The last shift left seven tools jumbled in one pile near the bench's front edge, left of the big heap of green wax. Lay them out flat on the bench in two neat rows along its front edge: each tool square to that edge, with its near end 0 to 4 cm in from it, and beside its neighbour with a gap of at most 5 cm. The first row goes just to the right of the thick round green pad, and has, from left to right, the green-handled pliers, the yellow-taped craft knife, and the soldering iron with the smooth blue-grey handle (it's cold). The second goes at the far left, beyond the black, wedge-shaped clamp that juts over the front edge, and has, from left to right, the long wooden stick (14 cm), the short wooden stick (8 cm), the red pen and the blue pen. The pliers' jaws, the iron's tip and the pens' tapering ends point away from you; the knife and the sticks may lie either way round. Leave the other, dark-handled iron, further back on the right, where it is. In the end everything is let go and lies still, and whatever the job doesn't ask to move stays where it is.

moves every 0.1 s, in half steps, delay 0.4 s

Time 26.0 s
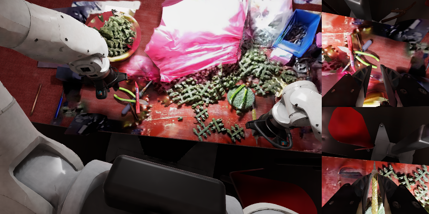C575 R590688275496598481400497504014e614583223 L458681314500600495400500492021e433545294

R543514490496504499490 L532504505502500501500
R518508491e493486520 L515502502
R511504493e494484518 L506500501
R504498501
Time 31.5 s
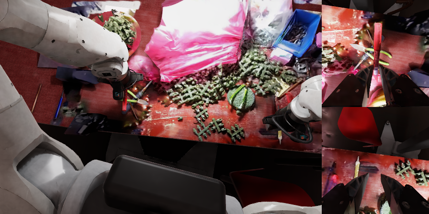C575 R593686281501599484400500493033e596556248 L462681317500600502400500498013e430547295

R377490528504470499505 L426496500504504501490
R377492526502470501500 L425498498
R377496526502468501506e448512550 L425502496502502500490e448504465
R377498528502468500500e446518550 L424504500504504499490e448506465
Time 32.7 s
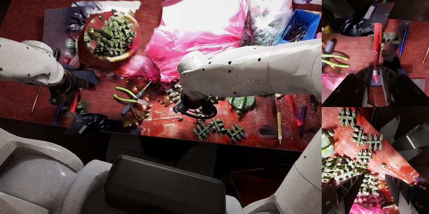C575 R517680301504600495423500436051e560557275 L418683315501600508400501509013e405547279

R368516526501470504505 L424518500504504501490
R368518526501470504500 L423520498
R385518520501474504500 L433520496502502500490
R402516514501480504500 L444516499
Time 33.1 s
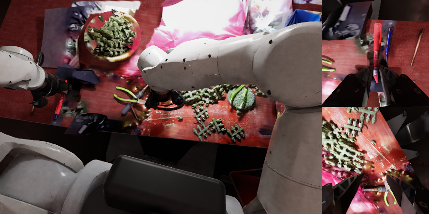C575 R489682308502600499441500419058e542567282 L401687315502599510401500514013e400551277

R433510510500486502500 L461510499
R452508506500492502500 L473506500
R476504502 L485504499
R491502498 L492502500
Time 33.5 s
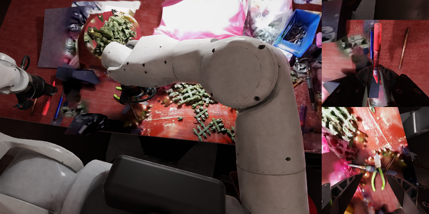C575 R470685313501600500454500411061e530575284 L390690315502599512401501515013e398554277

R498498500
hold
hold
hold
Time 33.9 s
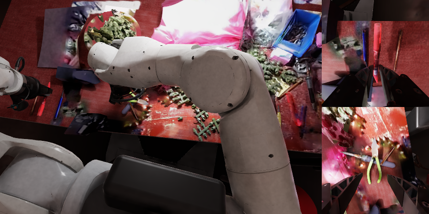C575 R464686314500600500458500409061e525580284 L387691315502599512401500515013e396556277

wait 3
R497516505503500505507 L500512500
R495532505504500509507 L500524500
R502546500502502508500 L500534500
R501550498501502506500 L500536502
R503544495 L500530502
R503536497 L500524502
R500526500 L499518502
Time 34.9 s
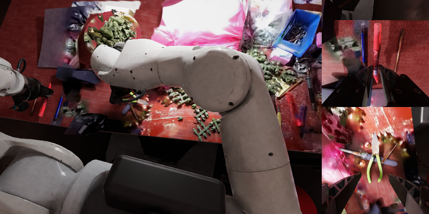C575 R463692315494600503457500410067e526583284 L387697315502599512401500515013e394559277

R499520496 L500514502
R499512496e507520502 L501510504
R500510498e509518502 L500508502
R500506498498500500460 L499504502500502502514
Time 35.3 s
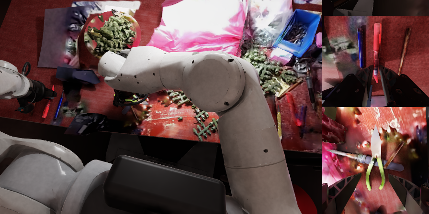C575 R463698315494600503457500410067e526587285 L387701314502599512401501515013e392563278

R502502500500500500460 L499500502500502502514
R500502502500500500460 L500498502502500500511
R500502500500500500460
R502500500500500500460
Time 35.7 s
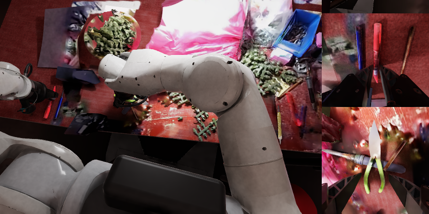C575 R463699314494600503457500410054e527590285 L387703314502599512401500515015e391565278

R501500498500500500460
hold
R501494498 L502492501
R500486498 L500484502
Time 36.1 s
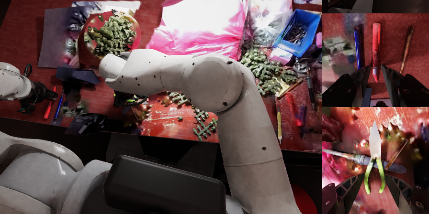C575 R463699315494600503457500410050e527590285 L386703315502599512401500515026e391565278

R500466502 L500464502
R503450503 L500448500
R503444505 L499444502
R504446507 L499446502
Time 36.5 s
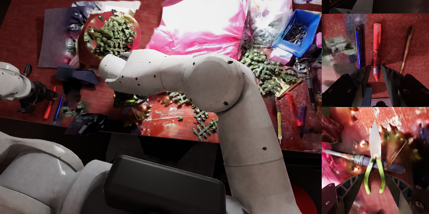C575 R463698314494600503457500410050e527588285 L387701315502599512401500516026e393563278

R503468505 L500468500
R503488505 L500490500
hold
hold
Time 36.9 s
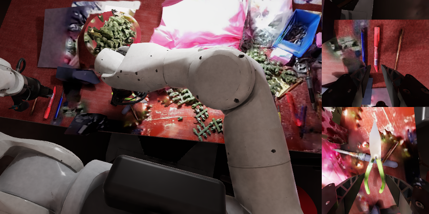C575 R463688314493600503457500410050e529583285 L387690315502599513401500516026e396556277

hold
R511498495500510500490 L506498499
R522496490500520502490 L514496497498498500500
R541492484500536502490 L523492494499494502500
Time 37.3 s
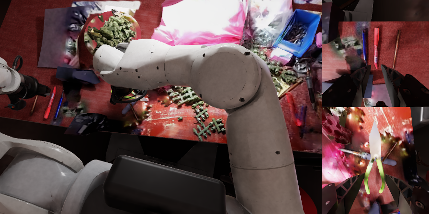C575 R463687314494600503457500410050e530581285 L387689315502599513401500516026e398553276

R559488479502550501490 L536488495498494500500
R578486475502564501490 L548486492498492500500
R592484473502576501490 L552482493500490500500
R599484476504578501490e595484493 L559482490498492499500
R600484478504578501490e601500492 L557484490498492500500
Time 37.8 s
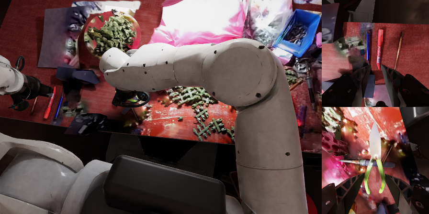C575 R470686311493600505435499424050e537577285 L391688313501599511401500512026e399551276

R594488473501580504490 L557486490498490500500
R593490475502578501490 L559486490498490499500
R592490480504578499490 L559486490498492500500
R594492481504578499490e581518478 L557486490498492500500
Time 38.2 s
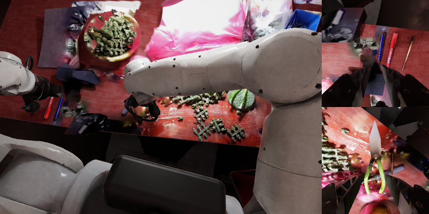C575 R489683306497599512404501471050e552571283 L402685311500600510400500504026e401547275

R597494482504578499490e584526473 L560488492500490498500
R591498478502580501490 L558490492500490500500
R592500480502578500490 L559494490498492500500
R592500481501578498490 L559496490498492499500e492510502
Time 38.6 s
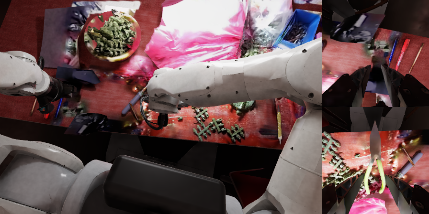C575 R510681301507599516407501536050e569573279 L415682309499600508400500495026e404545275

R594504481501580498490 L559498488498490499500e489516505
R592506480500580498490e570540456 L563498487498490499500
R592508480500578498490e568544450 L563500487498492499500
R592512480500580498490 L561502487498492499500
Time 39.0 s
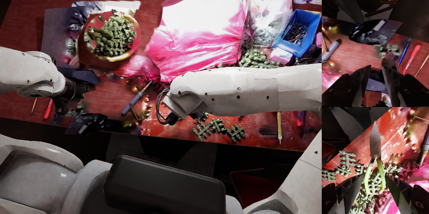C575 R527680298515598513436500577050e582576273 L425681307498600507401499488026e404545275

R594512481499582496490 L559506488498490499500
R610502494503588489490e478400487 L561508487498490499500
R621500497503598487490e490422478 L560508485496490499496
R631502495503604487490e505448470 L560510483496492499500e502538534
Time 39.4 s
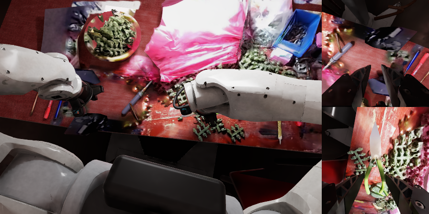C575 R543682293519598501485502599050e591578266 L437681305498600505402500479026e403549279

R628506493502602489490e520472464 L558512486498492499500e505540536
R619510489500596492490 L560512483497490497500
R604512489499584494490 L558514484498490499500
R595518483497580497490e524508473 L556516486496492501500
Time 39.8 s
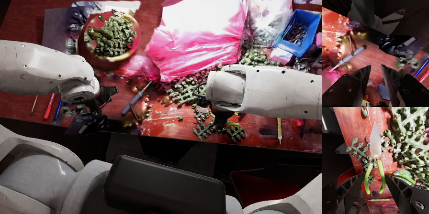C575 R564685289521597486548502587050e593569261 L450682302498600504404500471023e405555286

R596520481497580495490e518506479 L557516488496492499500
R595518485497580495490 L555516491498490499500
R583516486498568499490 L549514490498492499500
R570516485498556499490 L541512492500494498500
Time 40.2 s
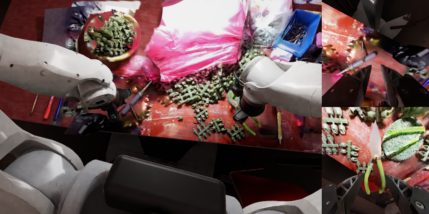C575 R582687286512596474588502548050e598568256 L461685299499600502407500464023e409560293

R549512488498538499490e489496513 L528508497
R535508491498524499490e479488524 L520506497500498500500
R518500500497510497490 L510504500
R508498506 L504502501e497510503
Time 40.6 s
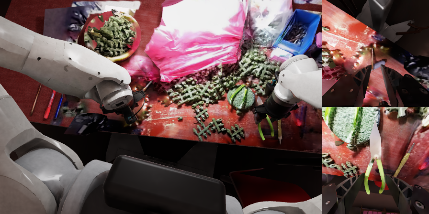C575 R598690283499595469600501500050e600570253 L470687297500600500409500458023e416565300

Le494508499
R504500499
hold
hold
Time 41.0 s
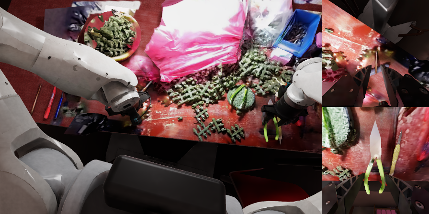C575 R602691282496595469599501489050e599569255 L473688296500600500410500457023e418567302

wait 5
R500514500 L498514500
R500526500 L498530500
R498534499 L498542499498498500500
R498538499e478514534 L497546497
R498534499e472508538 L498540499
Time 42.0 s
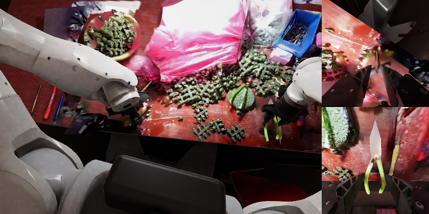C575 R603693282497595468599500489050e598570256 L473690297500600501410500457023e418569303

R500524500 L497532497
R497518503 L500524498
R498516499 L500518498
R496512501e480500519 L500512500
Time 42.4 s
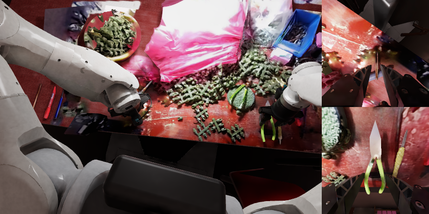C575 R603699281496595468599500488050e597573259 L472697297500600500410500456023e420573305

R497508503e477496522 L500508500
R500502502500498498514 L502504500500500500478e516492504
R499500502502498500514 L501502498500500500478e516492504
R500500500500500500512 L498500500500502500491
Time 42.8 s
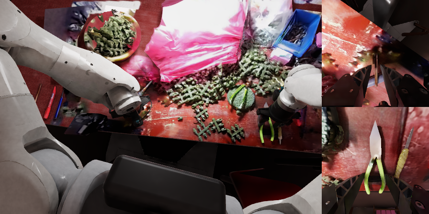C575 R602702281496595468599500488050e594575263 L472701297500600500410500456023e422576306

L500500500500500500495
L500500500500500500495
L500500500500500500495
hold
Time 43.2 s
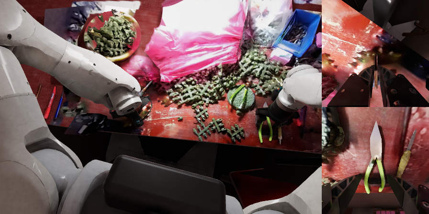C575 R602702282497595468599500489062e592574265 L472701297500600499410500456006e424576307

R498492500 L502492500
R498484500 L502484500
R499464502 L501466498
R500448502e484452496 L501450498
R501442506e478446495 L502446500
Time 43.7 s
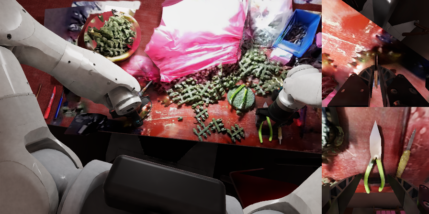C575 R602702282497595468599500489063e592573265 L472701297500600500410500456006e423574306

R502442508 L502448500
R499464506 L502468500
R501486504 L504488499
L501498496
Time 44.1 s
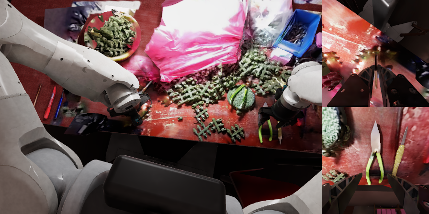C575 R602694281496594467599500488063e590568264 L472693297499600500410499456006e421570304

L501498496
hold
hold
hold
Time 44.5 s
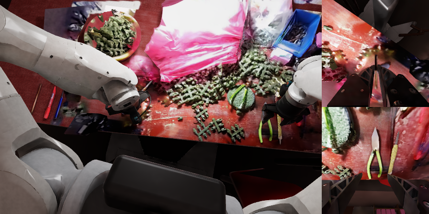C575 R602689282497595468599500489063e589564263 L472689297500600500410500456006e419566302

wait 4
R496500499500498502500e503500497
R487504497501494504500e505500497
R470506497500488508500e507504496
R456508496499482513500e511508493
R445510495498478517500e515510492
R438512491499474521500e517514492
R432510490501468520500e518514489
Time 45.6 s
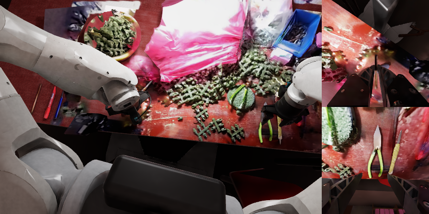C575 R600690281496595468600502494063e590564262 L472689297500600500410500456006e419566302

R426506491501464522500e519516487
R422502494502462524500e521518485
R425498496505460521500e523518484
R426494500507458521500e522518482
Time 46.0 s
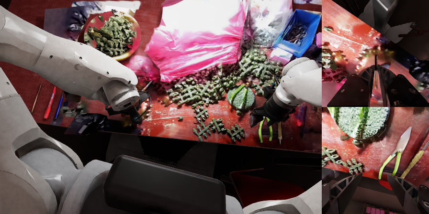C575 R588691280491594466598514515063e593566260 L472689297500600500410500456006e419566302

R429488503509456520500e524518480
R436484509513456519500e523518478
R441478512516456517500e523518476
R449476519519458512500e523518476
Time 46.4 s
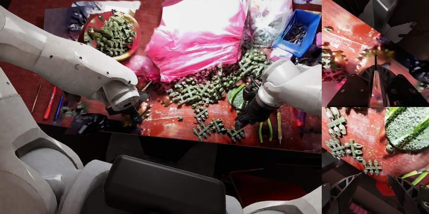C575 R573690280488593466585527545063e597569257 L472689297500600500410500456006e419566302

R456472523519462510500e521518476
R465470527520464507500e519516477
R472470529522466505500e517516477
R477468530521470503500e515514478
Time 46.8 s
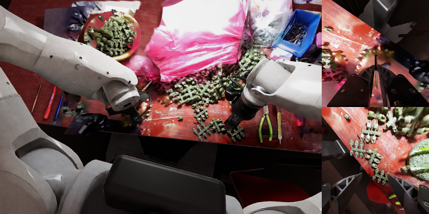C575 R562686284489596473562528573063e601572253 L472689297500600500410500456006e419566302

R483468531521474501500e514514480
R487470530520478499500e512512481
R490472525518482500500e510510483
R493476520514486499500e509508485
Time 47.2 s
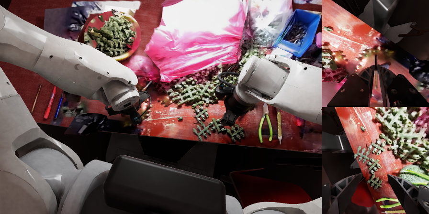C575 R556678291492599488537514592063e604575249 L472689297500600500410500456006e419566302

R496482516510492500500e506506490
R496490509506496501500e505504495
R499498502e501502498
hold
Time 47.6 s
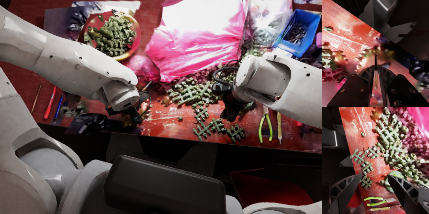C575 R555673296495600498526503596063e606576246 L472689297500600500410500456006e419566302

hold
hold
hold
R486502503500496500500 L486496501500502500495
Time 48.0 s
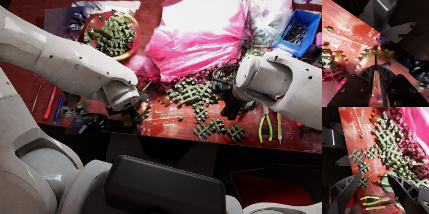C575 R554672297495600501524500597063e606577246 L472689297500600500410500456006e418566301

R474504504500490500500 L471492501500506498495
R450510508500480498500 L443486504498510499495
R433514510500474498500 L423482505496512499495
R410520512500466498493e438482583 L401476508496514499495
R398524513500462498493e421480591 L385474510493516498495
R397522515501458496493 L377476512493516498495e414482391
R393522516501458496500 L376480516496516499495e437482402
